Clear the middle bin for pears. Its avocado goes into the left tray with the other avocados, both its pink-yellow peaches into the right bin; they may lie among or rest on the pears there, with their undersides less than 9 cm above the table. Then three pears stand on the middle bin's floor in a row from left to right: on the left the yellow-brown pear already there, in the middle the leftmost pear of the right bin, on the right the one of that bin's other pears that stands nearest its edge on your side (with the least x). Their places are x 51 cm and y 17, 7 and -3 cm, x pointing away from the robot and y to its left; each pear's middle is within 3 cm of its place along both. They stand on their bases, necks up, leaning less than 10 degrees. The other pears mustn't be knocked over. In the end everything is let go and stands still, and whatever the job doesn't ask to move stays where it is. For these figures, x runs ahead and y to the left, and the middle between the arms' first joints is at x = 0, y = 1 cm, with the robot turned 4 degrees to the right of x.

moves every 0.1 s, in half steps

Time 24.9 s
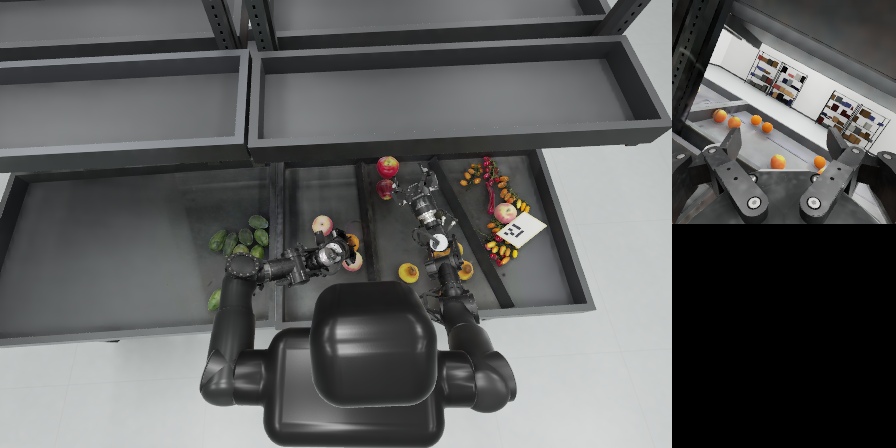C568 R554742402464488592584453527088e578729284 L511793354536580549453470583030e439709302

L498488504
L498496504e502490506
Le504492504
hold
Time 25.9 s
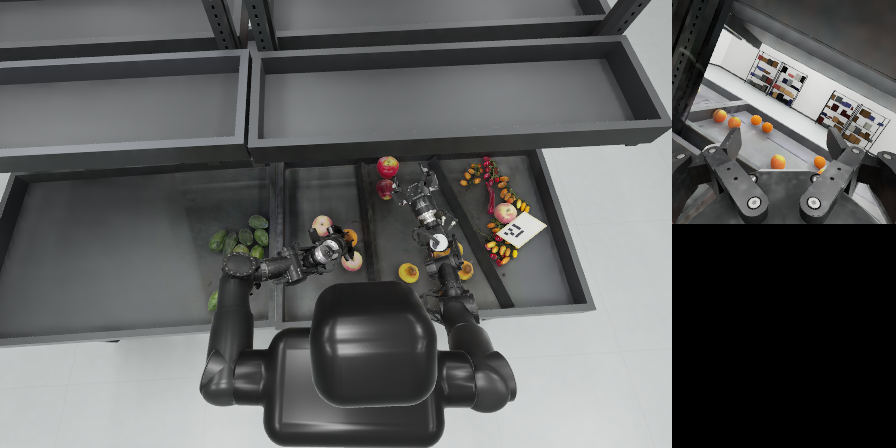C568 R554742402464488592584453527088e578729284 L508790359537575555444471577030e436709301

L453504552505460470490
L449508550506454468490
L452508548506454466490
L454510548506454464490
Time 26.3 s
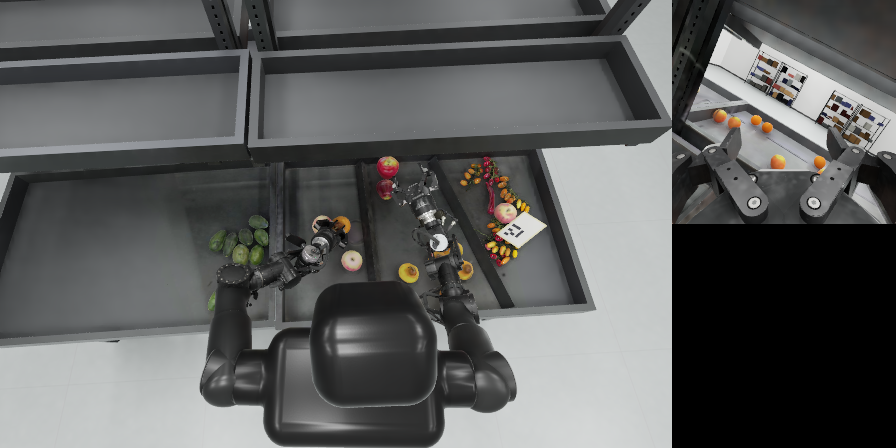C568 R554742402464488592584453527088e578729284 L499790371534562570416486553030e433716296

L451512552508454466490
L443514563505464474490
L434516577501476482490
L438514571500486492490
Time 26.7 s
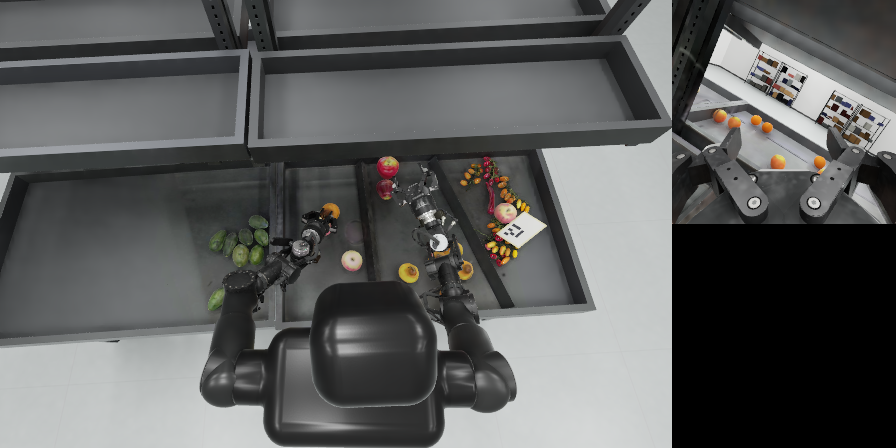C568 R554742402464488592584453527088e578729284 L487792386527555579405500532030e438721293

L455514556
L483522527
L498526508
L505518482
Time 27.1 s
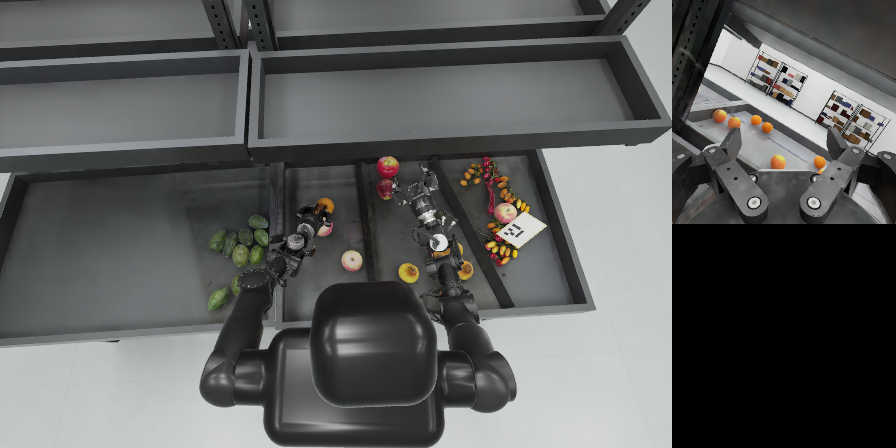C568 R554742402464488592584453527088e578729284 L483796391526554580405500531029e445722294

L496508466
L486504453
L483506447
L483508443
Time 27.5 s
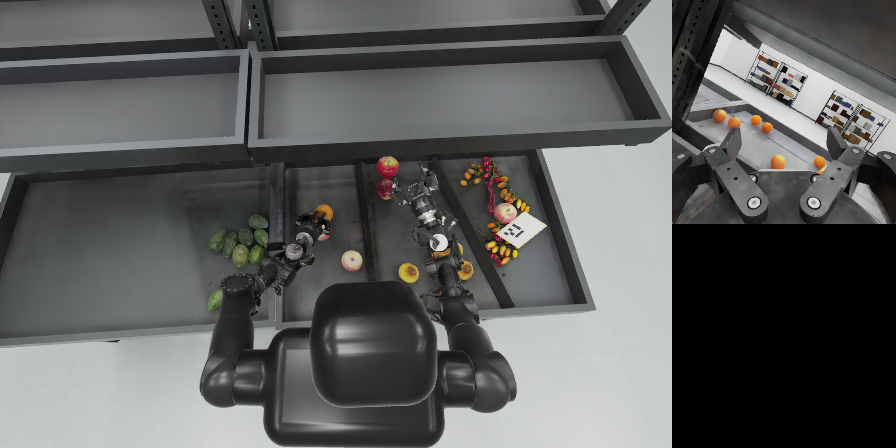C568 R554742402464488592584453527088e578729284 L482795382526554580405500531029e434723291

L483510441
L483510441
L483512441
L483512439e460512464
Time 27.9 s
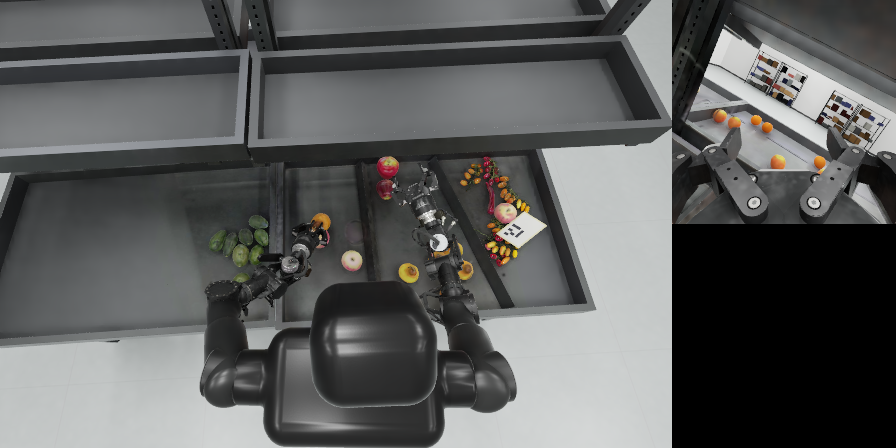C568 R554742402464488592584453527088e578729284 L479795372526553581405500531029e424723286

L483514437e462512460
L481516437
L481518435
L481520435
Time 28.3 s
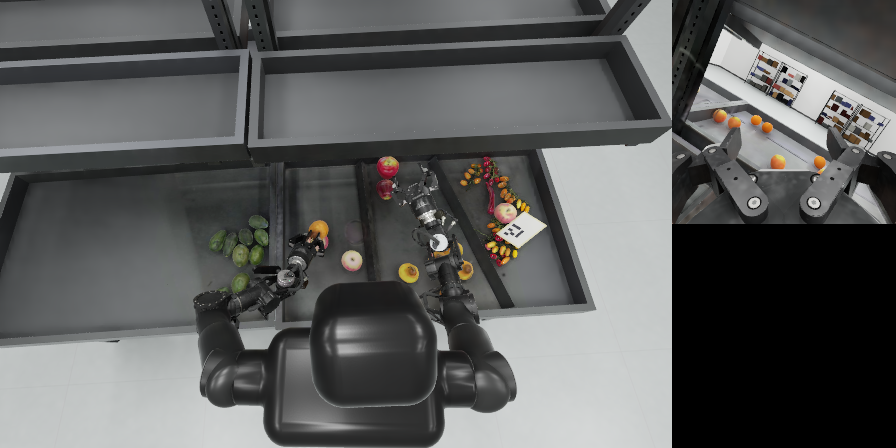C568 R554742402464488592584453527088e578729284 L477794361526552581405500531029e418725280

L481520435
L481518437496502502490
L483514439e474510455
L484514451e480512457
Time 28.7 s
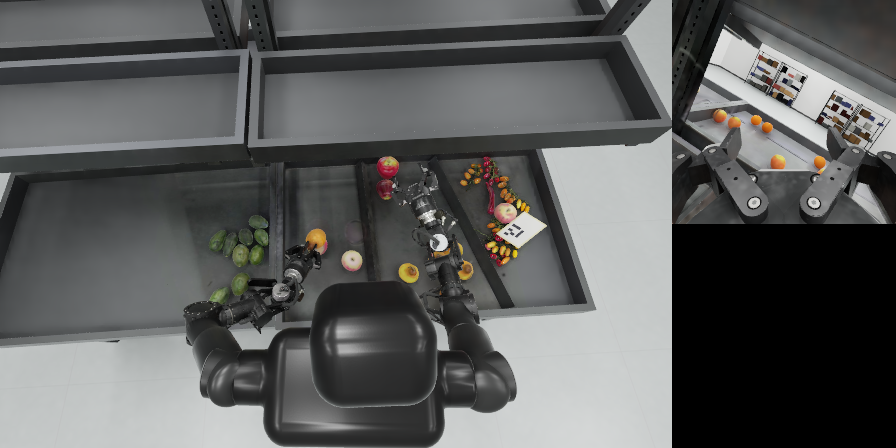C568 R554742402464488592584453527088e578729284 L475795351527552581405500532028e412725274

L488516461
L493494482
L496474496
L498476504e491498490
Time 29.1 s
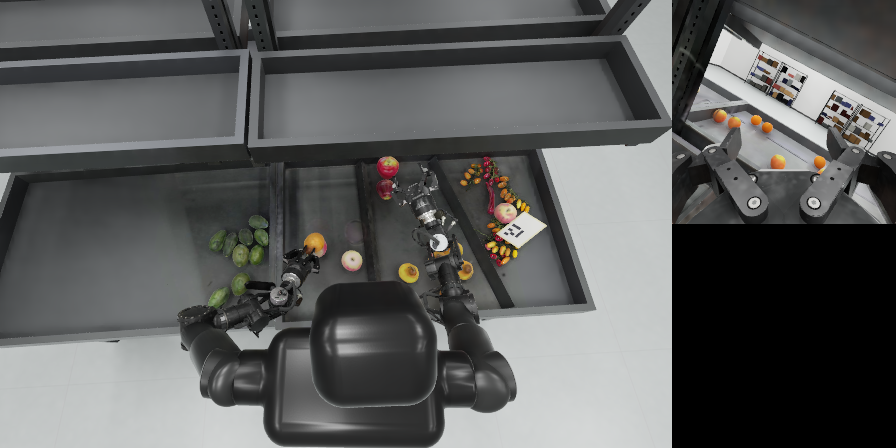C568 R554742402464488592584453527088e578729284 L474792348526554580405500532028e410725271

L500488504e497504488
L500504494
L502502496
hold
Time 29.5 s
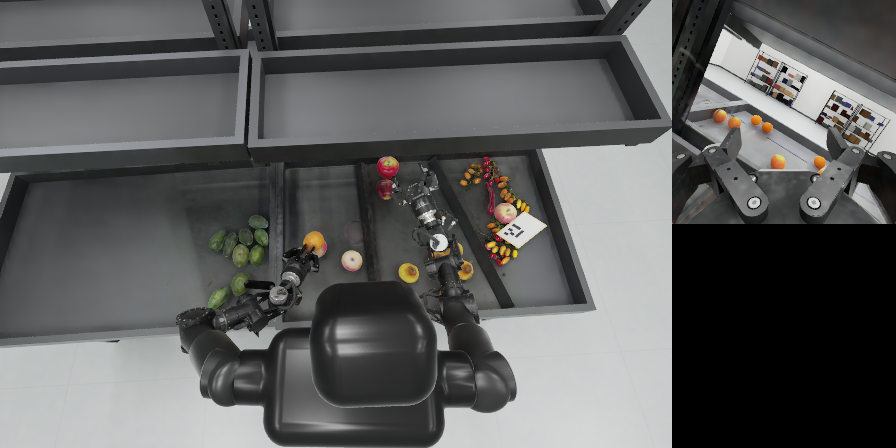C568 R554742402464488592584453527088e578729283 L473792348526554580405500531028e409725270

hold
R503518480 L496482506490498502490
R506534462 L487464513480494505490
R513566433484508503500 L470476541470490509490
R518584413472514509500 L457504552459488510490e516484545
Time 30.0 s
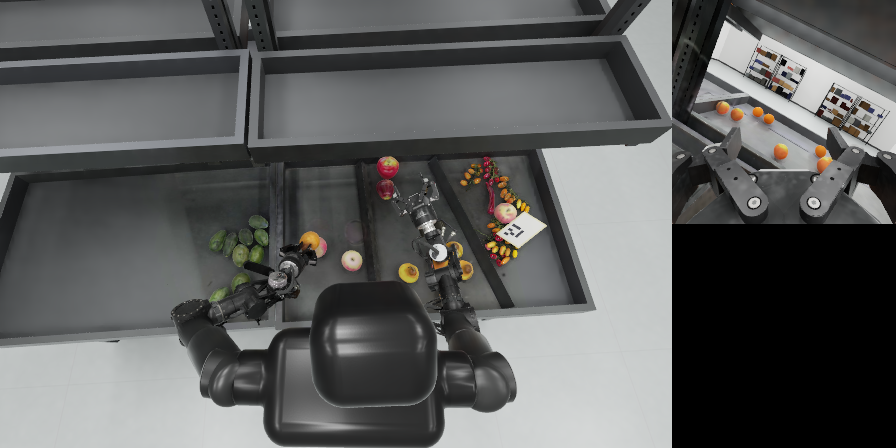C568 R556749393467493594586455526088e580735273 L469791351519571567403501526028e409721276

R517598395463518512500e520546375 L453520562455484512490e537488558
R519604391455522514500e520530381 L461536554449482512490
R521600391451524514500 L459550560459486510490
R521598393449526516500 L457560570470488507490
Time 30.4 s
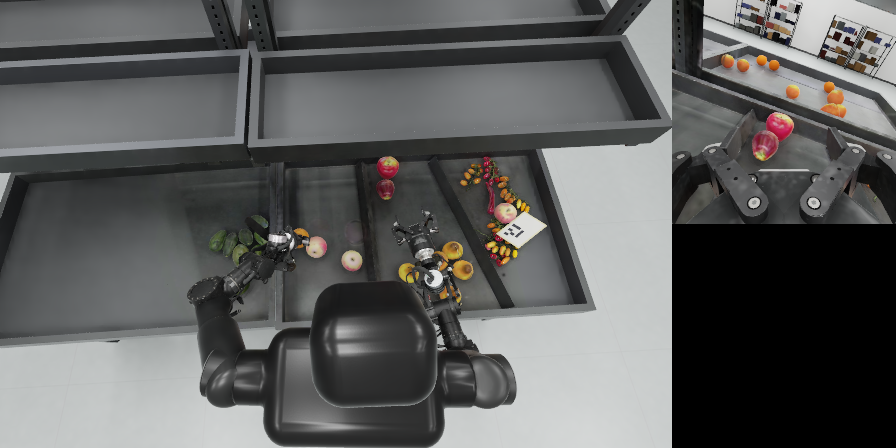C568 R560769372483522596593473523088e581741250 L459801362507591541401501515027e420718288

R515592395451526518500 L466564546482494505490e575480556
R517590397451526518500e503498436 L482556533e564490535
R515590397451526516500e510494450 L491540516
R521590397451524512500 L498526504
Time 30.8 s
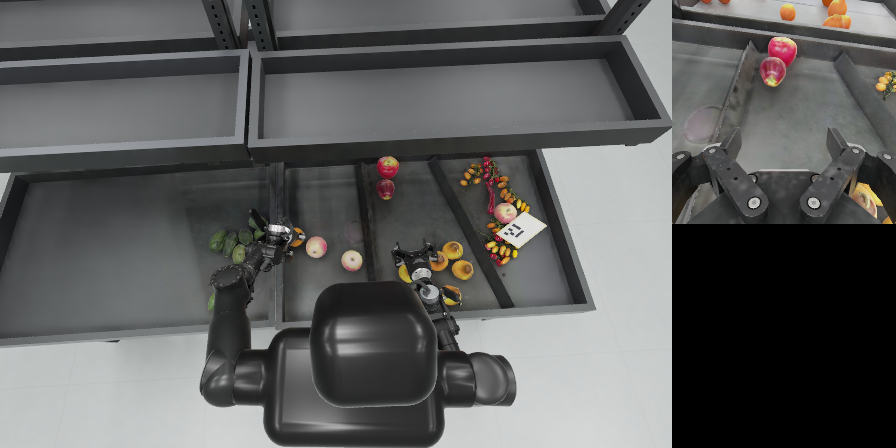C568 R563788351496554584599491511088e580741237 L455812367505593537401500513027e432717295

R519590397455522512500 L502512500500500500532
R515590395461520514500 L502504500500500500532
R515584403474514509500e514488459 L500500500500500500526
R515580409484508505500e530484459 L500500500500500500507
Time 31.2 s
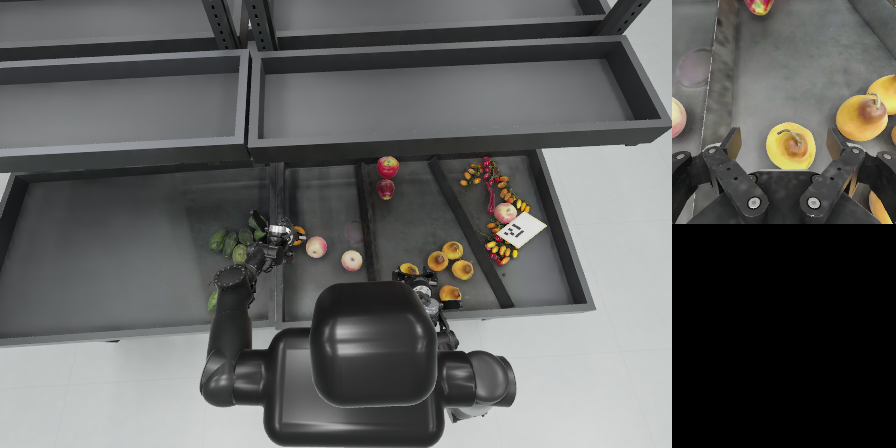C568 R566806332500572570600500500088e578740229 L455813367505593537401500513057e433717295

R520562429492502500500
R515544449 Le500490508
R505522474 Le498490508
R503510488e518496501 L494496504
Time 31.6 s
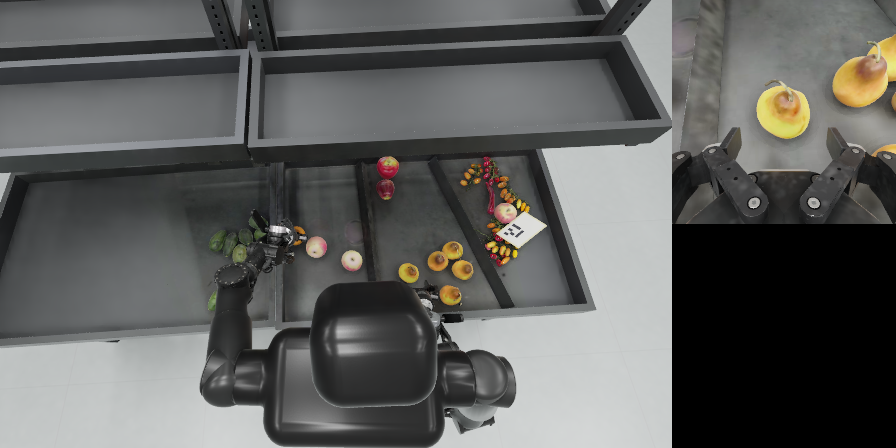C568 R568813323500574568600500499088e581738225 L455813367505593537401500513057e433716296

Re518498505
R506498502
hold
hold
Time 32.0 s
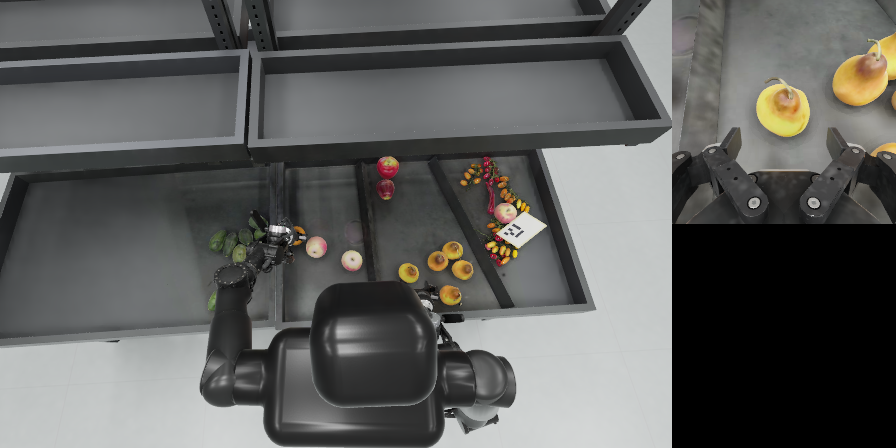C568 R568813323501574568600500499088e583738225 L455812367505593537401500513057e432716296

hold
L498472494
L499444488
R499520518 L528458465516506497510
R500540536e513512557 L559482443532512494510
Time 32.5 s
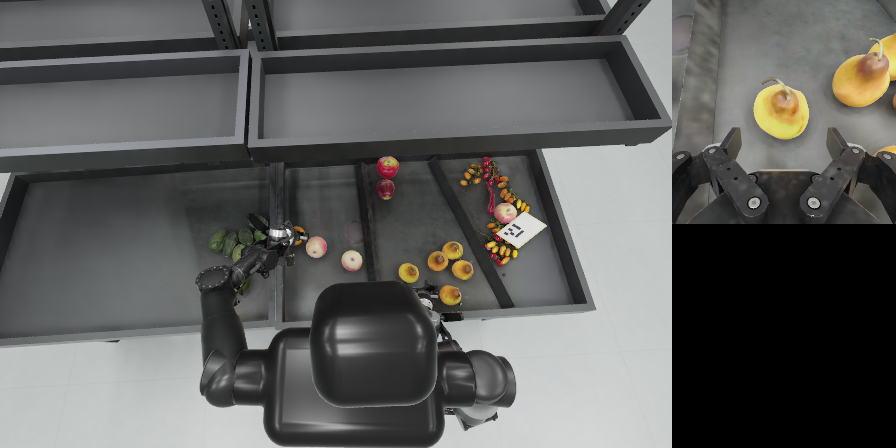C568 R568816325500574567600500499088e583739228 L459804364507588546401499516063e423715292

R496550550e510514573 L578530420537518490526
R507550556 L576558428543520490521
R500536542 L561560435524514493513
R495520528 L547550448504506496500
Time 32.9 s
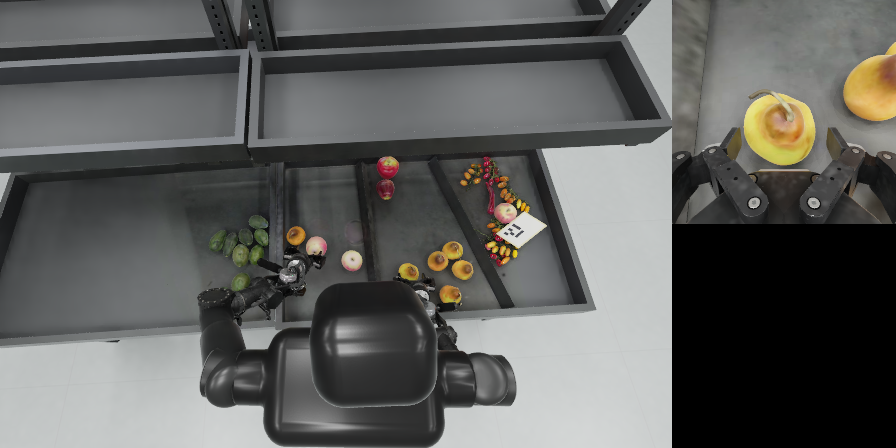C568 R569825333501574568600499499088e583741240 L473812352517574565404499526086e421725282

R493508514500500500460e507500524 L521522481
R496502506500500500460e509498512 L508510490
R504498504500500500460
R502500500500500500460
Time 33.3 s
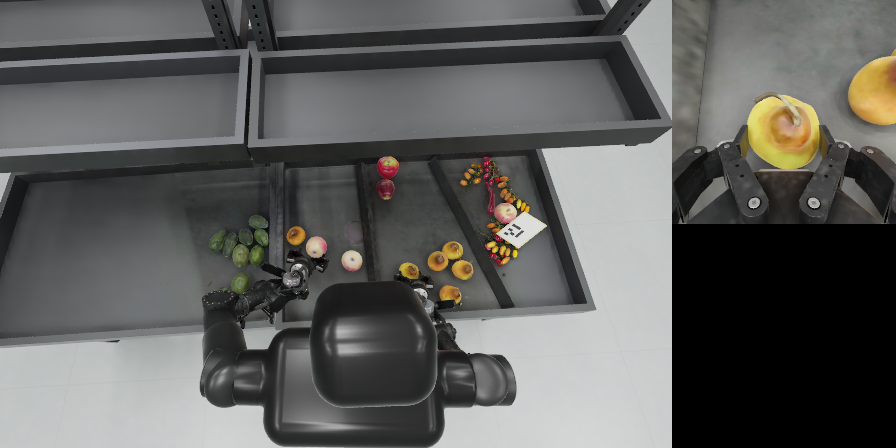C568 R568826334501574567600500499071e584741243 L475813351518574565404500527087e422727281

R500500500500500500460
R500500500500500500460
R500472498
R500444496
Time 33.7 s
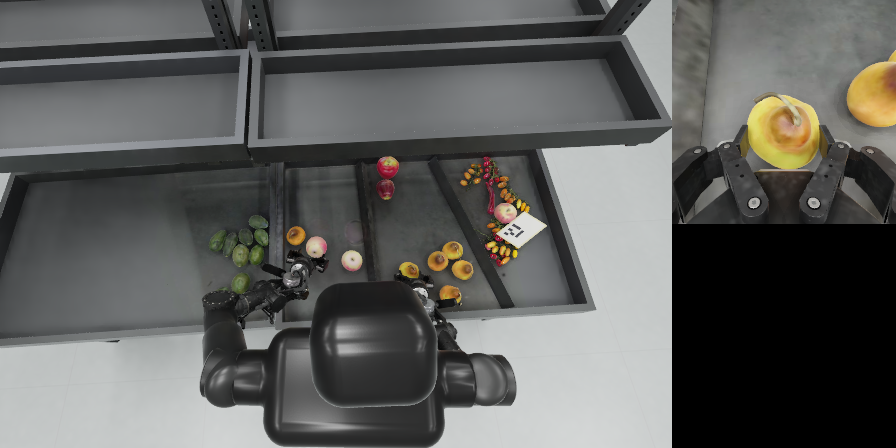C568 R568822335501574567600500499071e585741241 L475814351517574565404499527087e423727281

R502438494
R502448492
R502472494e520492491
R502492496e516494499
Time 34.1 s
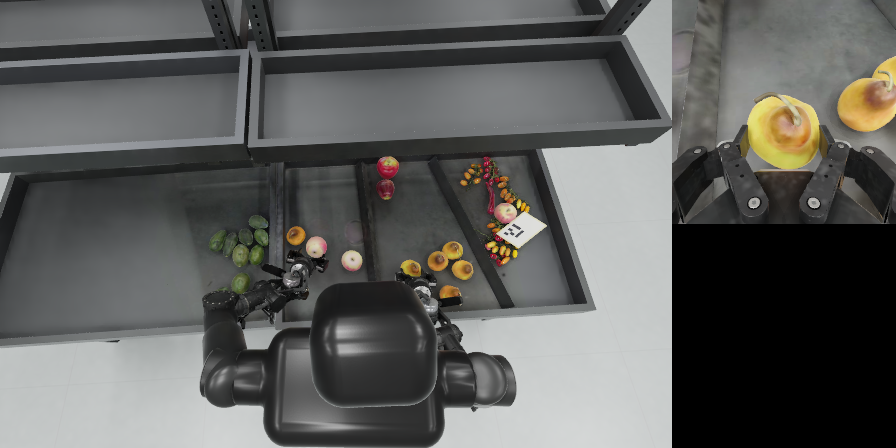C568 R568813333501574567600500499071e588739238 L475814351517574565404499527087e423727281

R506500500
R502498502
hold
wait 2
R486480497500492500490
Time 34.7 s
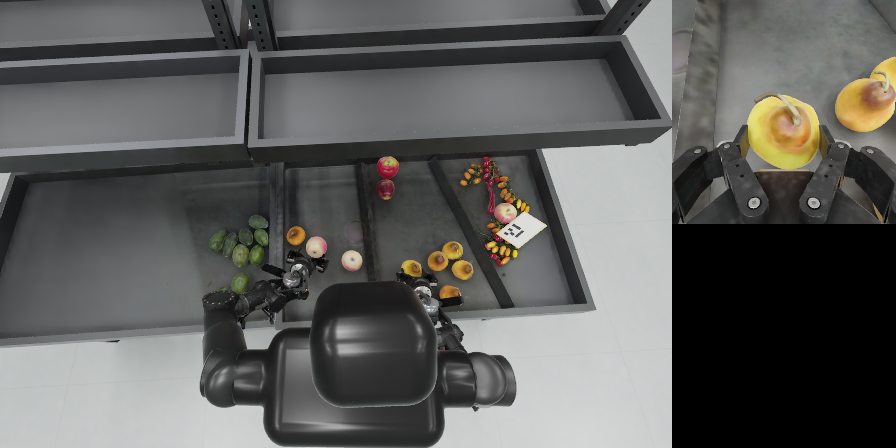C568 R568812333500574567600500500071e589739238 L475814351517574565404499527087e423727281

R470460495500486500490
R433458485502470500490
R401464475500456500490
R391476473500448500490
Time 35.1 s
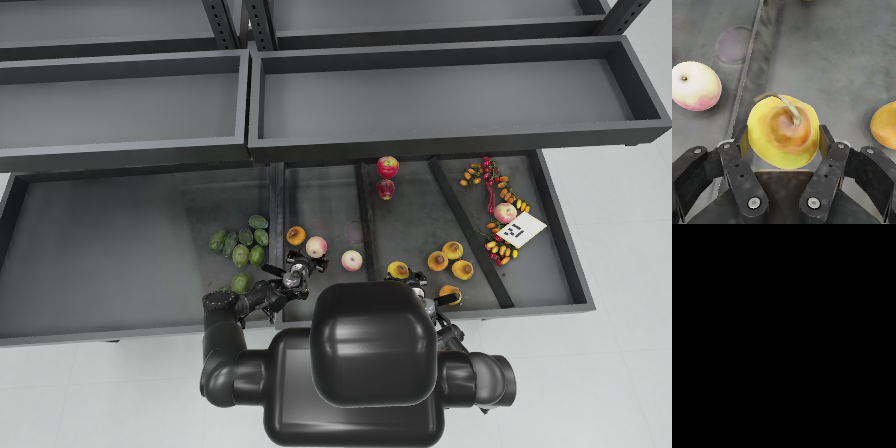C568 R551805329483574565597500525071e593737238 L475814351517574565404499527087e423727281

R393480481502444500490e538486546
R397492481502442498490e533486564
R403494487504442498490
R399502487502442498490
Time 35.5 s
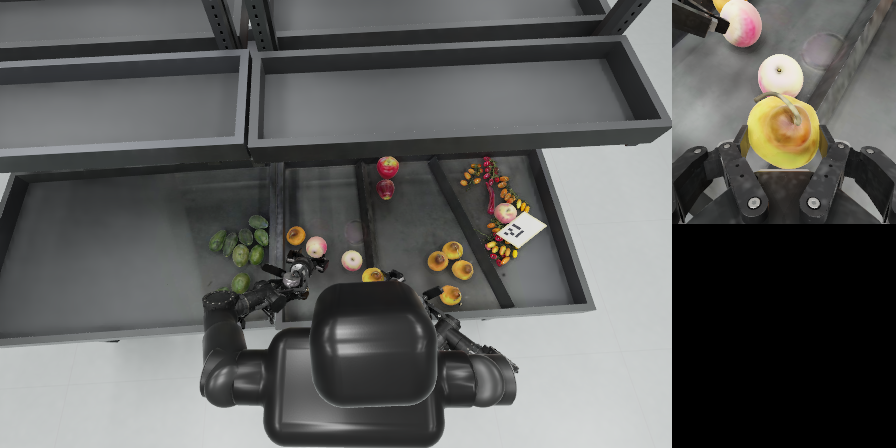C568 R528805323457574551577501563071e597735249 L475814351517574565404499527087e423727281

R393506487502442498490
R380514488504448500490
R374520488504452502490
R377536484502470502490
